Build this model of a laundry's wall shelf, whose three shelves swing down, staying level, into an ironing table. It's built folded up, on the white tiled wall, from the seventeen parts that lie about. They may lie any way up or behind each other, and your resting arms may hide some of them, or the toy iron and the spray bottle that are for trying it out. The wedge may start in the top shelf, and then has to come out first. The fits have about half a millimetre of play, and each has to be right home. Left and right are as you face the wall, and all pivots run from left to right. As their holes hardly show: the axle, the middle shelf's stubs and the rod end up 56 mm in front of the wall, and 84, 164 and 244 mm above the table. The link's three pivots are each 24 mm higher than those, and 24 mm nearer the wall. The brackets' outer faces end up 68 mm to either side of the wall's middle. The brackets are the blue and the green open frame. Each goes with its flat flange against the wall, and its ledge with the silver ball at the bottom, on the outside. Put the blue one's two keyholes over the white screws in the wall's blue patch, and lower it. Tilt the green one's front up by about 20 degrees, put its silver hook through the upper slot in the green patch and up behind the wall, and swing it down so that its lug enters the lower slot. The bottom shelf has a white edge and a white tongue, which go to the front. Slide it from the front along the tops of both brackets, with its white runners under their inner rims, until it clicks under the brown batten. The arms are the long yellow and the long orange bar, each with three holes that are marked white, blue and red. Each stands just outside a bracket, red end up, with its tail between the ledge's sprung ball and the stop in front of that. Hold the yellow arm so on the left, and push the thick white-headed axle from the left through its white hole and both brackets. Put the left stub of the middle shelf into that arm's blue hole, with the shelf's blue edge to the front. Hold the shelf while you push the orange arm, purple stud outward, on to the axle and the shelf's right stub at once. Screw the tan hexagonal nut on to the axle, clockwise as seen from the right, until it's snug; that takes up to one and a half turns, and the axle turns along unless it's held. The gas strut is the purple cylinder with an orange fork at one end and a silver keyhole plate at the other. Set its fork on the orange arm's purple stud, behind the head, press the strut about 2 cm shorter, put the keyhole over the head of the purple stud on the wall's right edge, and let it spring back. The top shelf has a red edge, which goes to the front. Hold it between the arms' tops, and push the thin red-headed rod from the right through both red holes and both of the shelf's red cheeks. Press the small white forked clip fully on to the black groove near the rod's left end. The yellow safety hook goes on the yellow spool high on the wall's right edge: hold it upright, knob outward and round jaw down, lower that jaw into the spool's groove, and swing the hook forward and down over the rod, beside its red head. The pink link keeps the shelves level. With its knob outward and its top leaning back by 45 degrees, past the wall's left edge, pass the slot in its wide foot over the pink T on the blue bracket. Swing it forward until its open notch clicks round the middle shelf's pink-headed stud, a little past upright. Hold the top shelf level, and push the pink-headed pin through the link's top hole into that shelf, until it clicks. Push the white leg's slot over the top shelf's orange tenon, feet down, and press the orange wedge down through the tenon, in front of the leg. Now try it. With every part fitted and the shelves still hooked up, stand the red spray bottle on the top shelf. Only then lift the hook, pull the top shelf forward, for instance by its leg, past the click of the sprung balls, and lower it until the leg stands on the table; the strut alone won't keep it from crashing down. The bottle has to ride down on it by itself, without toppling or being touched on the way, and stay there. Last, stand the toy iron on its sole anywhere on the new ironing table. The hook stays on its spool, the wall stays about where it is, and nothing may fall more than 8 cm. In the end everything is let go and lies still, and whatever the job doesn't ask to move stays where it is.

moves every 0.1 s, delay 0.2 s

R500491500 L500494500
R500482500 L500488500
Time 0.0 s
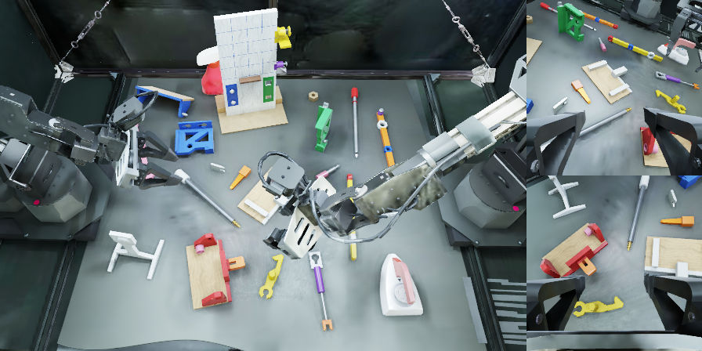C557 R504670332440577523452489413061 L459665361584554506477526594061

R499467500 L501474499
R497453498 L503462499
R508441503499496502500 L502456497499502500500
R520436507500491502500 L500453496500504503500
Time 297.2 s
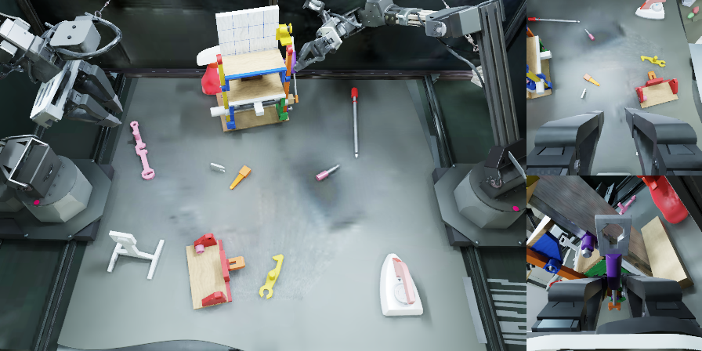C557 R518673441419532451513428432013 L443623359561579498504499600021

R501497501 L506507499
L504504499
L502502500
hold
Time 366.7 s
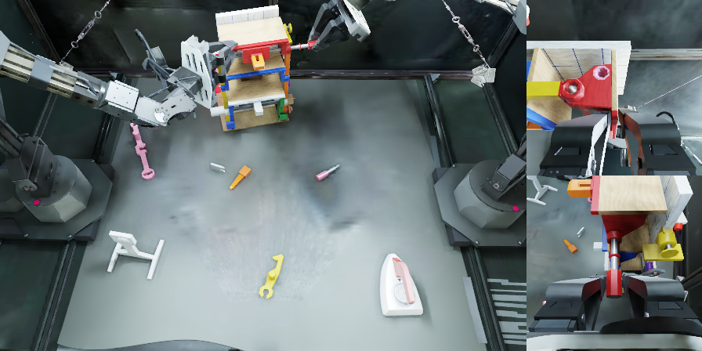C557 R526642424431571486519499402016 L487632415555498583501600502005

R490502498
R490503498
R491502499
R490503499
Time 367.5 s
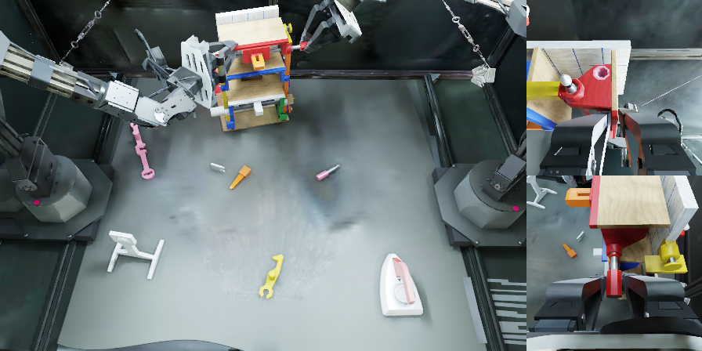C557 R521642423431571486519499402016 L487632415556498583501600502005

R496502500
R496502500
R496502500
R497502500
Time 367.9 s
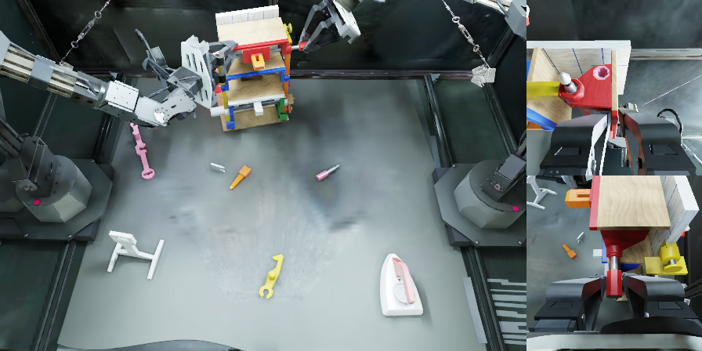C557 R521642423431571486519499402016 L487632415555498583501600502005

R498502499
R498502498
R498502498
R498502498499499500517 L500501499500500500517
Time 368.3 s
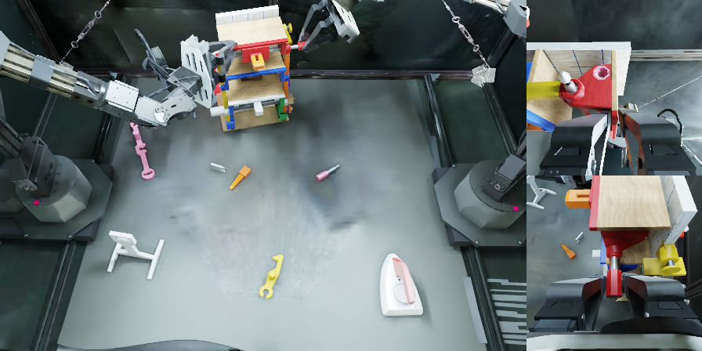C557 R521642424431571486519500402016 L487632415555498583501600502005

R498502498499499500517 L500500499500500500517
R499502498499499500514 L500500499500500500513
R503500503
R504500506
R503500505
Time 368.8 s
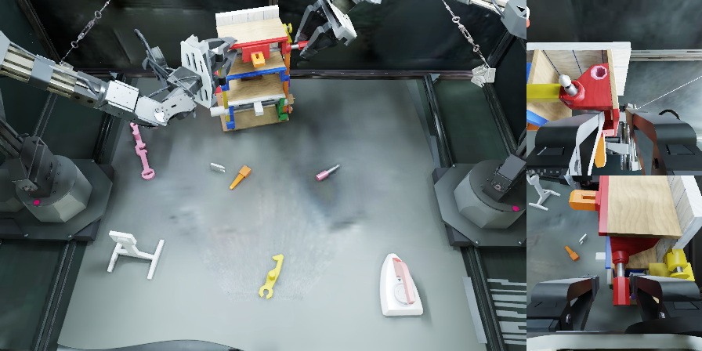C557 R519642422431570484521498402031 L487632415555498583501600502021

R503500505
R503500504
R502500503
R500499501
hold
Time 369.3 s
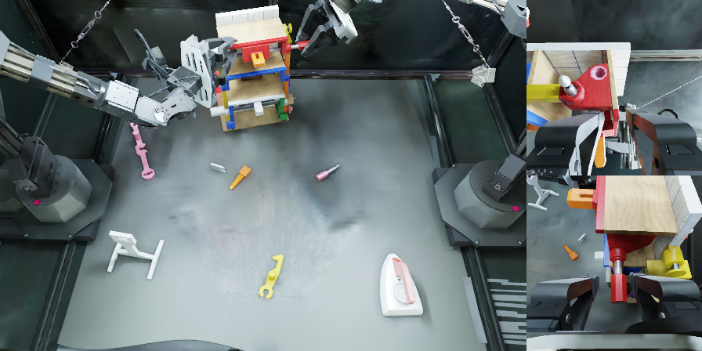C557 R520642423431570485520498402031 L487632415555498584501600502021

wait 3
R506494501 L495500492
R513488502 L490500484
R523478505 L482499471
R530468505502502500500 L475497464
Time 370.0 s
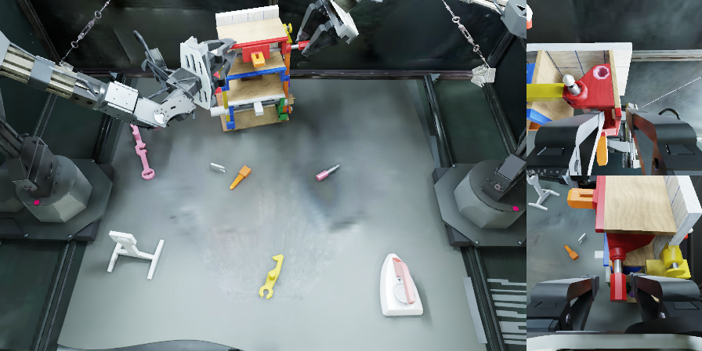C557 R520642423431570484520498402031 L486633414555499584500600502021

R538465488502504499500 L472500464496498495500
R544466470502505498500 L471505467491497492500
R544476450501505496500 L478507479483493485500
R542485441501506496500 L486506489477490479500
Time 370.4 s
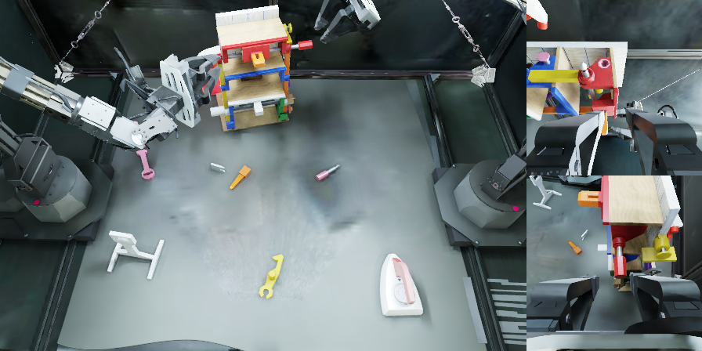C557 R531633422431571487518499402031 L478633401554499584503600499021

R539494437500506496500 L492506497475487476500
R535498433500505496500 L496503497475487475500
R532502432500504496500 L498504497476486474500
R531504432500504496500 L499504496476486474500
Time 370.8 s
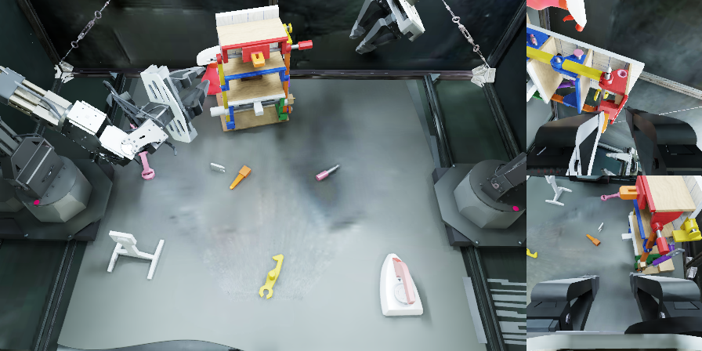C557 R544626406433574493510499401031 L473636397547509588524594478021

R530506433499504495500 L499504497477484474500
R529507435499504495500 L499504497478484474500
R526508443500503495500 L499504497479483473500
R523508451501501496500 L500504497480482473500
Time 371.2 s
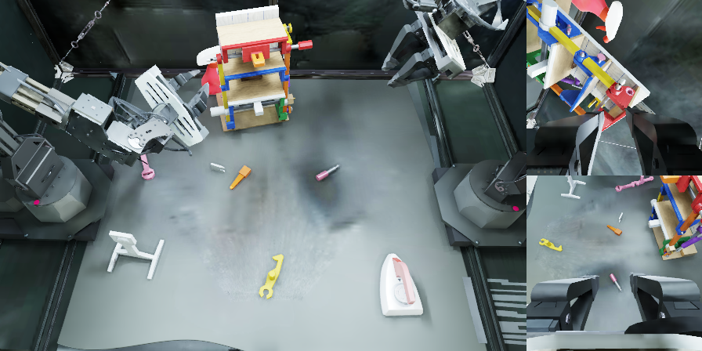C557 R556624379435576498502498400031 L471638396534524591560569459021

R519508463501501496500 L500504497481481473500
R515507471501501496500 L499504498481480473500
R511508479501501496500 L499504499482479473500
R509507482502500497500 L499504500482477473500
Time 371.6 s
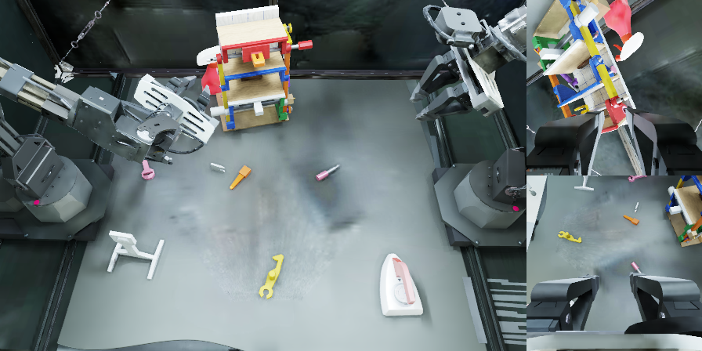C557 R563624361437578499498498400031 L471640394524537590586535462021

R505507491502500497500 L499504501483476473500
R501508497502499497500 L499504501484476473500
R498508503502501497500 L499504500485476474500
R498508502501501497500 L500504500485475474500
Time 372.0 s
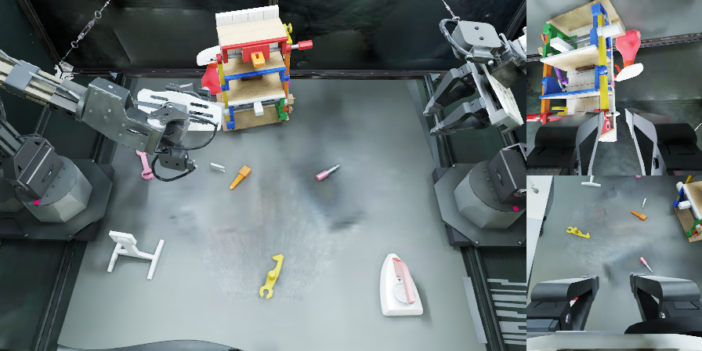C557 R567624355438578499498498400031 L470642394515550586599500483021

R498508502 L500504500485474474500
R497507502 L500503500486473474500
R498506501 L500504501487472474500
R498504501 L500504500488471474500
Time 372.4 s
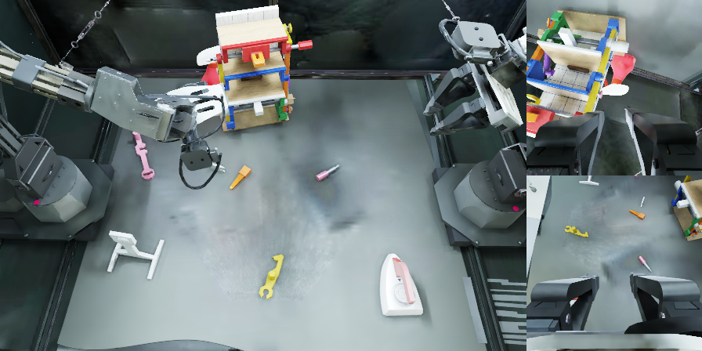C557 R567624355439579500498499400031 L469644393506561579594470516021

R499502501 L500504501488471475500
L501503500488471476500
L501504501489470476500
L502504501489469476500
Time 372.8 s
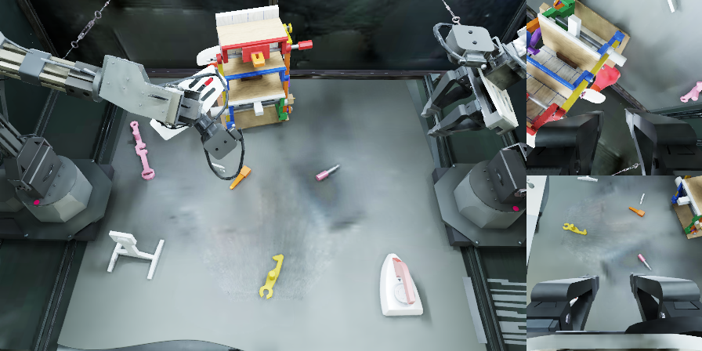C557 R566625355440580501498499400031 L467647392500571570571451550021

L502503501490468477500
L501503501490468478500
L502504500490468478500
L502504500491468478500
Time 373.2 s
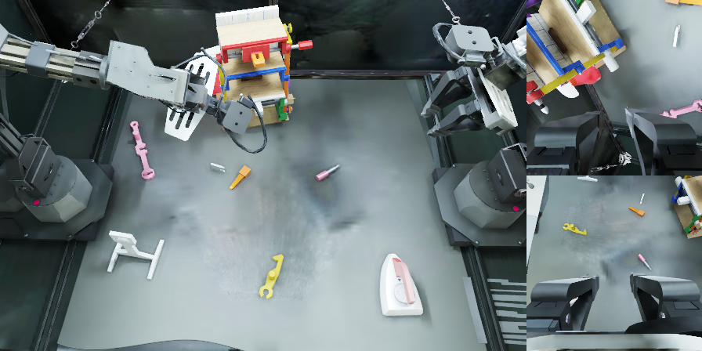C557 R566625355440580501497499400031 L466649392495580560534445577021

L503504500491467479500
L503503500491466480500
L503503501491466480500
L503504501492466481500
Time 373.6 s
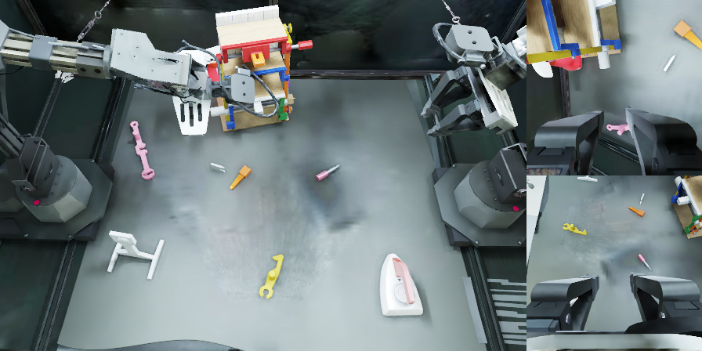C557 R566625355440580501497499400031 L465652391493587548489451587021

L504503501492465481500
L503503500492465482500
L503503501492465483500
L502503501492465483500
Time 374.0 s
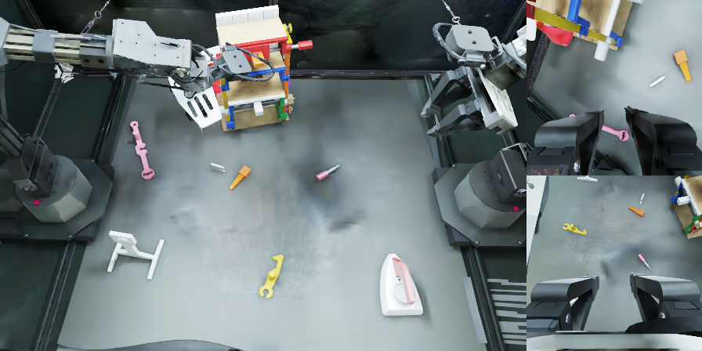C557 R566625355440580501497499400031 L465655391493593536446466577021

L501503501492464484500
L500504501491464485500
L500505501491464486500
L500504501491464487500
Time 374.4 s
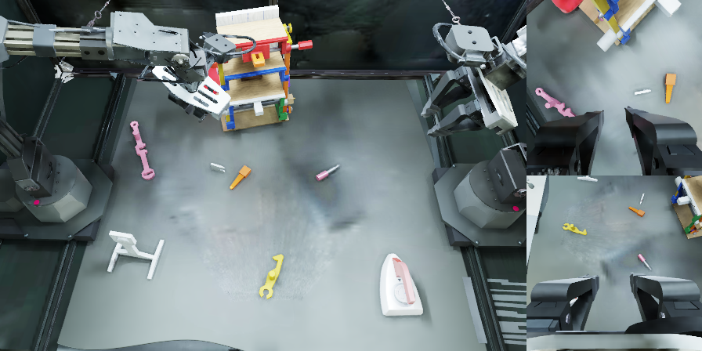C557 R566625355440580501497499400031 L465658390496597524414484549021

L500505500491464488500
L500506500491463488500
L501506501491463489500
L500506501491464489500
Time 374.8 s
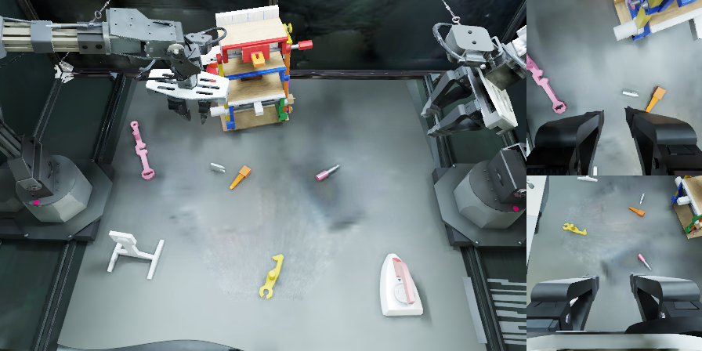C557 R566625355440580501497499400031 L465661389500599513400499509021

L501507501490464490500
L501507500490463491500
L501508501489463491500
L501508501489463491500
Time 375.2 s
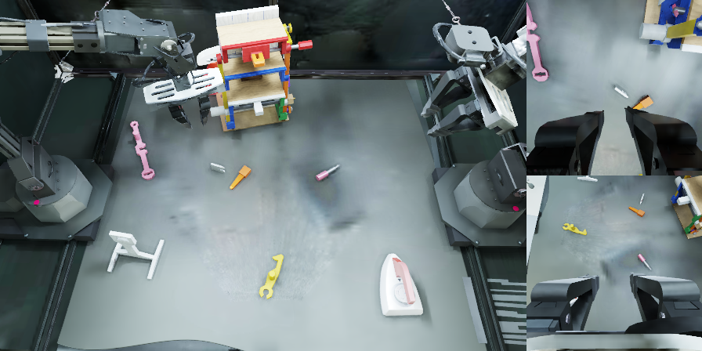C557 R566625355440580501497499400031 L465664388507600503407507465021

L501510501489463492500
L501511501488463493500
L501513501488464494500
L501516501488465494500
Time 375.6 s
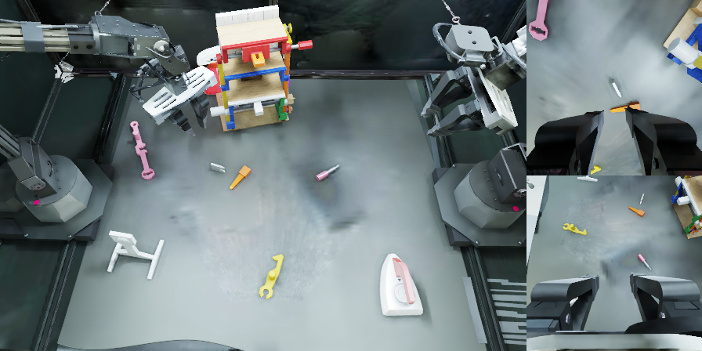C557 R566625355440580501497499400031 L465669387515599494432506427021

L502528500492477495500
L502541499496489497500
L504543499499495499500
L505538499499497499500
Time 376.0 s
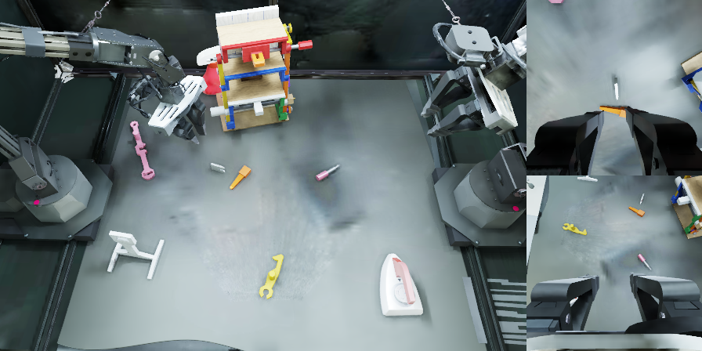C557 R566625355440580501497499400031 L465675387522597489458500409021

L506530498
L505524498
L504514498
L502506499
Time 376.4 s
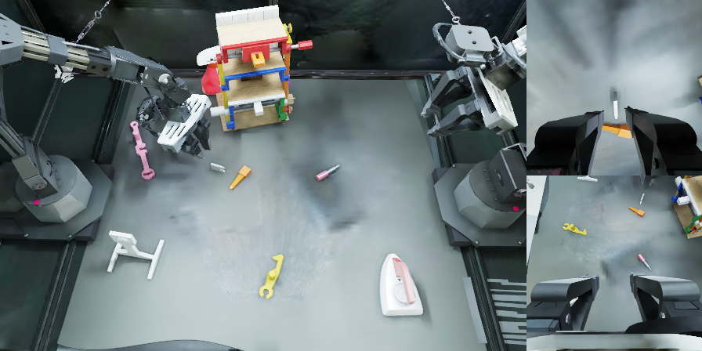C557 R566625355440580501497499400031 L467689387523597489461499408021

L501502500
hold
hold
L503509499
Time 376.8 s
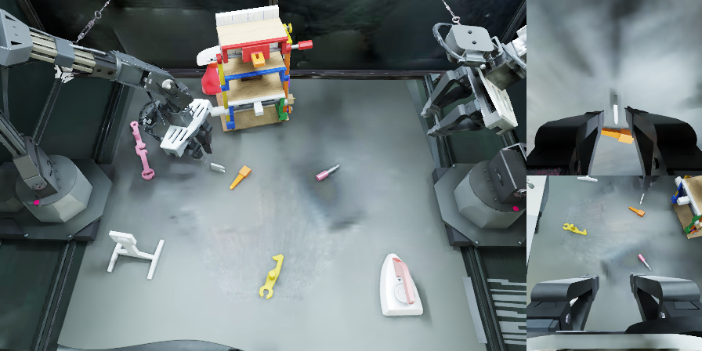C557 R566625355440580501497499400031 L467692386524597489461499408021

L504514498500498500500
L504514498
L504512499
L503511499
L502510499
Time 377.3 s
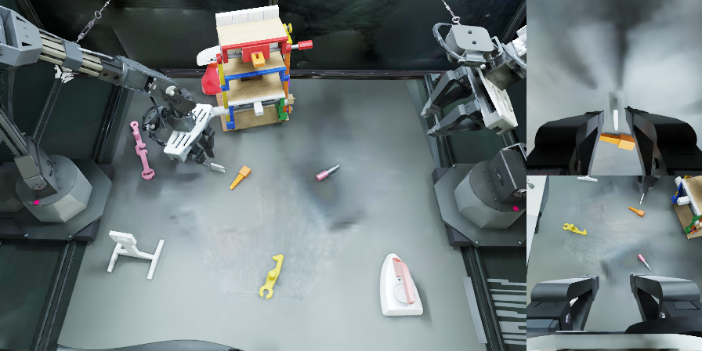C557 R566625355440580501497499400031 L468696386524597489461499408021

L502508499
L502507499
L502507499
L502508499
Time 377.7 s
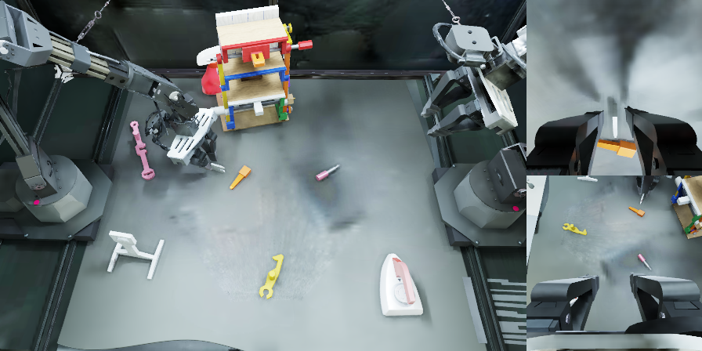C557 R566625355440580501497499400031 L469699386524597489462499407021

L501506499
L500503499
hold
hold
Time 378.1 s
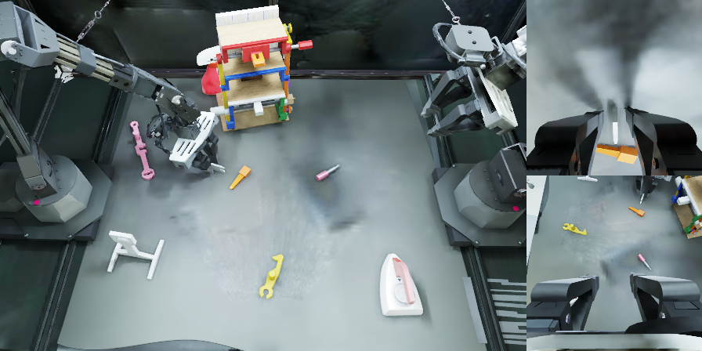C557 R566625355440580501497499400031 L470701385524597489462499407021

hold
L500501500500499500479
L500500500500499500479
L500500500500499500491
hold
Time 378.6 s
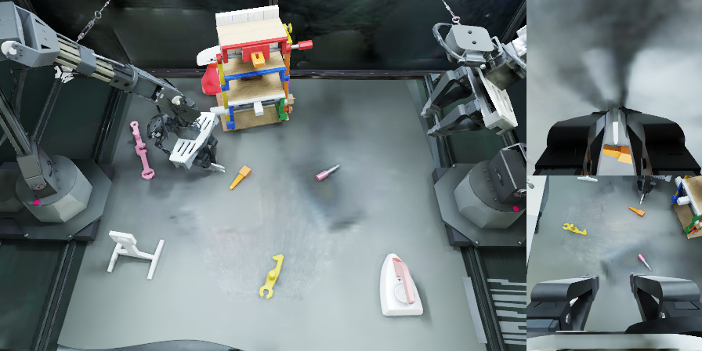C557 R566625355440580501497499400031 L470701385524597489462499407009

hold
hold
hold
hold
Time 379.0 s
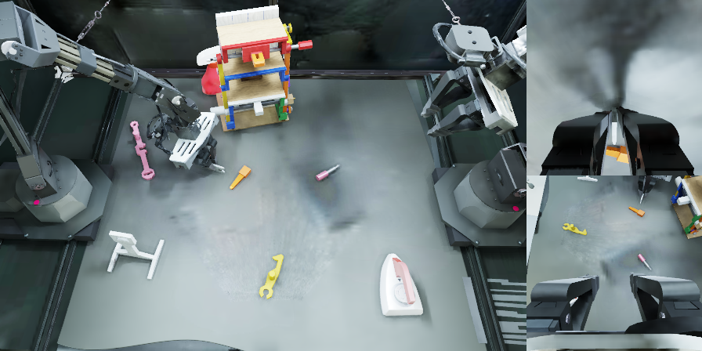C557 R566625355440580501497499400031 L470701385524597490463499407004

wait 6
L500490500
L500481500
L500471502503501502497
L502464504506502503497
L504454507514506509497
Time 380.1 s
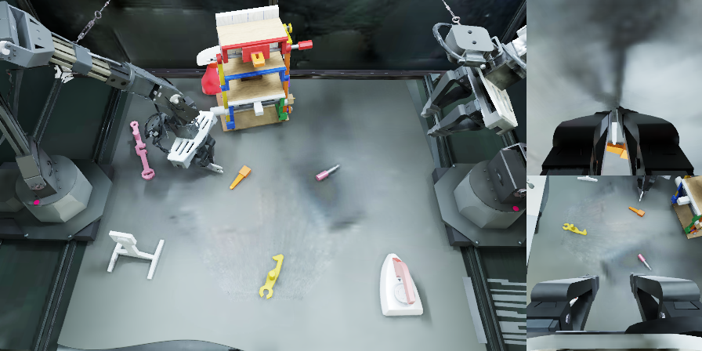C557 R566625355440580501497499400031 L469699384522597489463498407003

L504447509520508514497
L504441512525511518497
L503439514527512520497
L502439516528511520497
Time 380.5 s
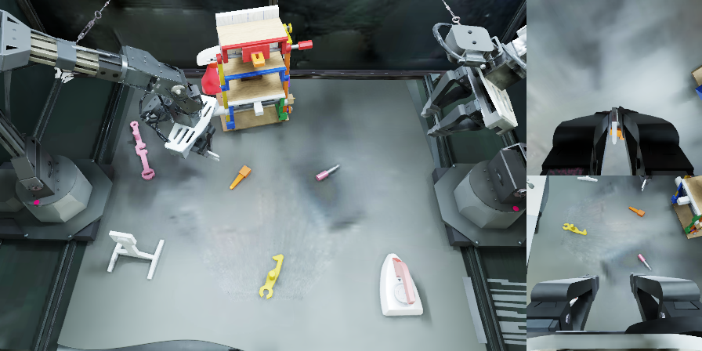C557 R566625355440580501497499400031 L468684385507600504457507410003

L502440517528510520497
L503443517528510521497
L503444517528509522497
L503446517528510522497
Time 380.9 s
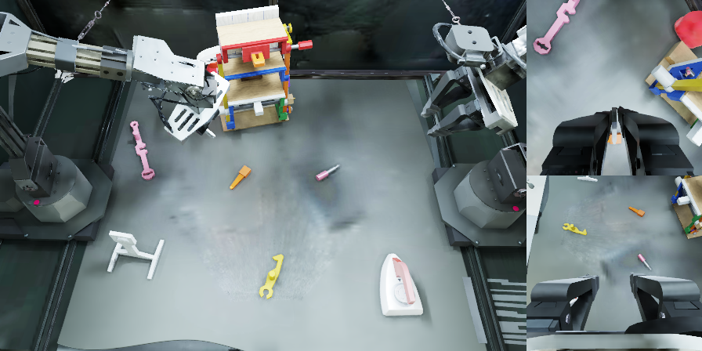C557 R566625355440580501497499400031 L468665389486592537440522423003

L503446517527510521497
L504448518527510521497
L504450518527509521497
L505453517528509521497
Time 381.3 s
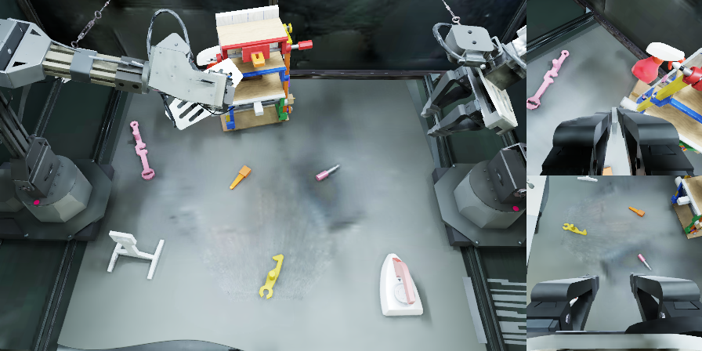C557 R566625355440580501497499400031 L468648394471568567424526440003

L505454517528510521497
L506458517528510521497
L505462518528509521497
L505472518527509522497
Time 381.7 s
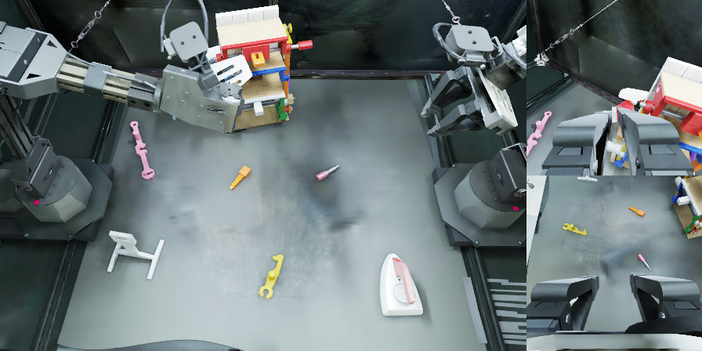C557 R566625355440580501497499400031 L469633399467534588411521459003

L506480519526509521497
L507493518522508518497
L508504518518506515497
L506510518511503509497
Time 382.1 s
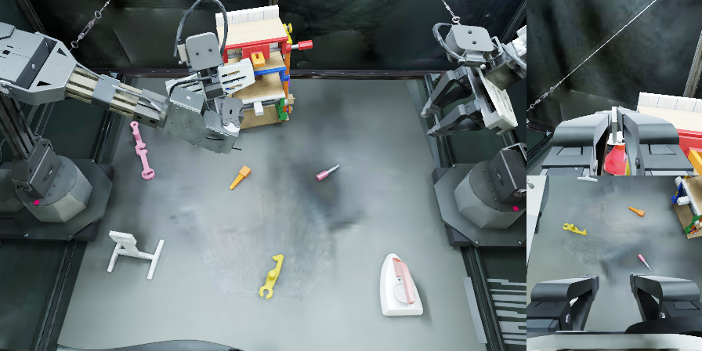C557 R566625355440580501497499400031 L471624404475497597403509475003

L505513516505500504497
L502507511
L500502508
L499498505
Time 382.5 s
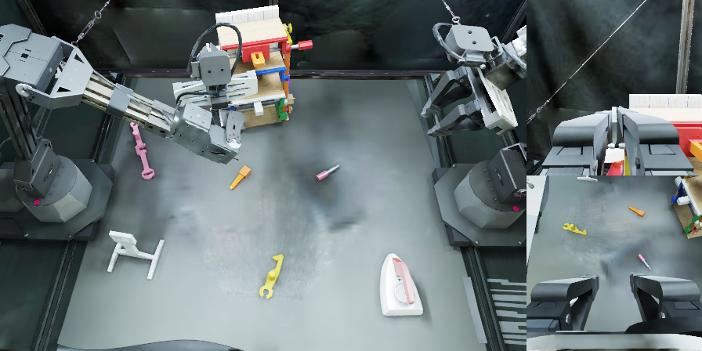C557 R566625355440580501497499400031 L474628409481484597402501481003

L499498505
L499498504
L499498502
hold
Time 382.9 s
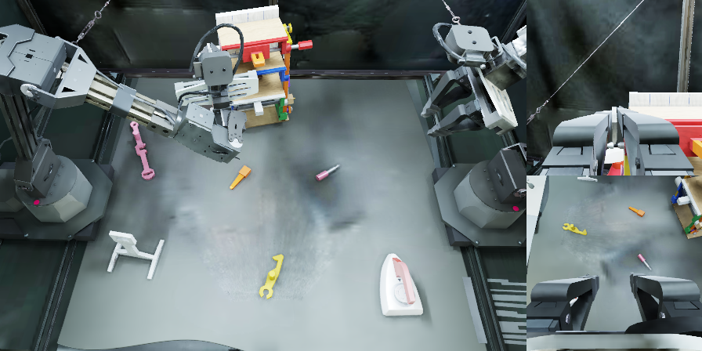C557 R566625355440580501497499400031 L474629410480483596402501480003

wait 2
L501502502
L501505503
L501507504
L501508504
L501509503500501501497
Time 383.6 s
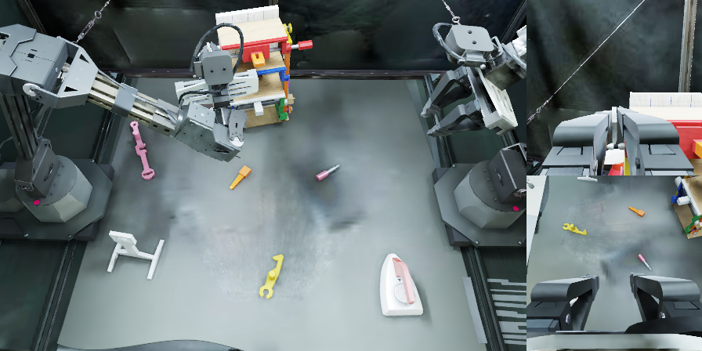C557 R566625355440580501497499400031 L474629411479483596402502479003

L500508503
L500506502
L500504501
L499504500
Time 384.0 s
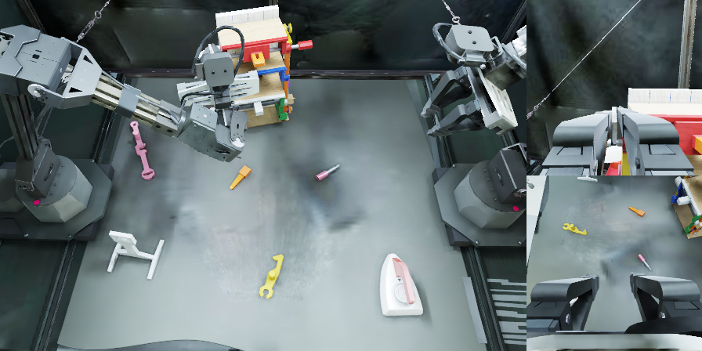C557 R566625355440580501497499400031 L474631412480483596402502480003

L499503500
L499503500
L499502500
hold
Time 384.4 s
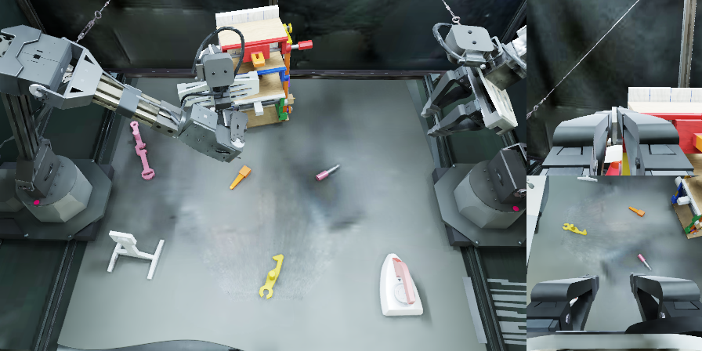C557 R566625355440580501497499400031 L474632412480482596402502480003

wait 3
L500501500
L500503501501500500497
L499504501502500500497
L500504501
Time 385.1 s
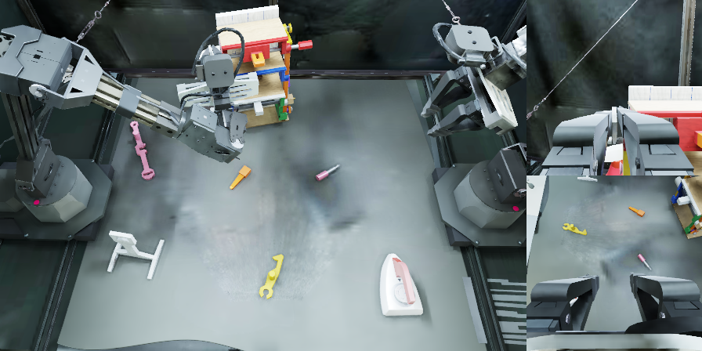C557 R566625355440580501497499400031 L474632412480482596402501480003

L499504502
L499503502
L499504502
L500504502
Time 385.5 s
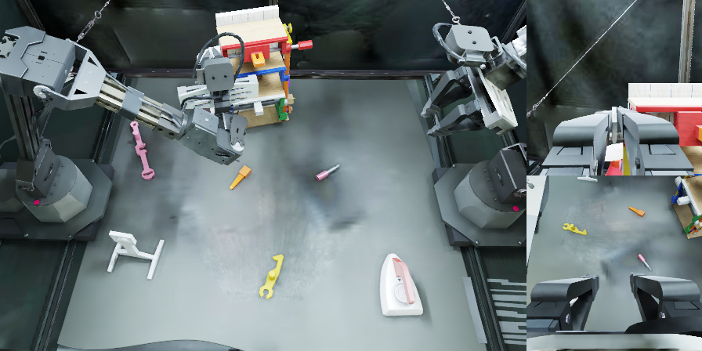C557 R566625355440580501497499400031 L474633412480481596402501480003

L500504502
L500504502
L499504502
L499505502
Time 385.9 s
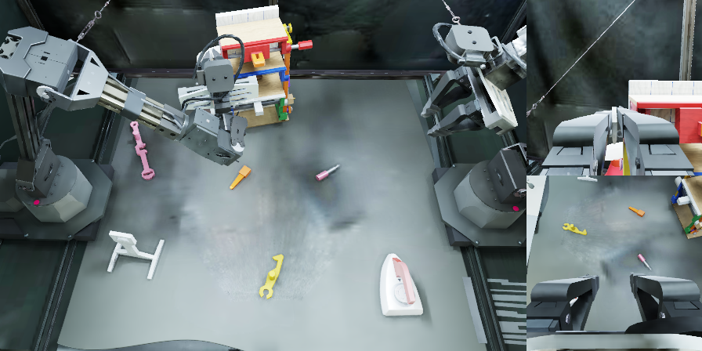C557 R566625355440580501497499400031 L474635413480481596402501480003

L500503501
L500503501
L500502501
L500502501
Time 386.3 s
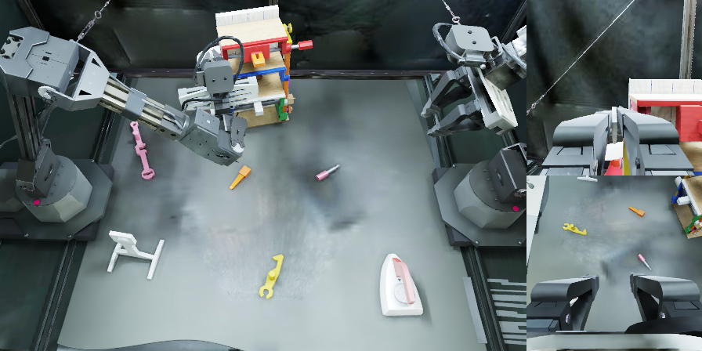C557 R566625355440580501497499400031 L474635413480480596402502480003

hold
hold
hold
hold
L500501500
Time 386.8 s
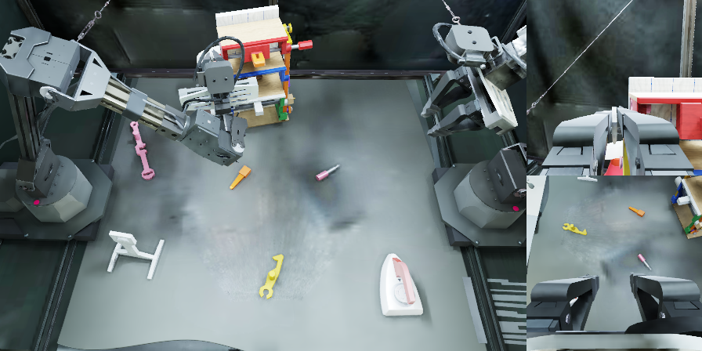C557 R566625355440580501497499400031 L474636414480480596402501480003

L499503501
L499504502
L499504502
L500503502
L499503502
